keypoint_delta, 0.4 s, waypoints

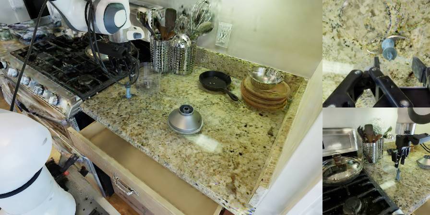R -153 454 728, 0 100 0, -88 0 47, 54. Camera 560, 0 65 76, 100 0 0

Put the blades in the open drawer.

R503548501507499501496500498
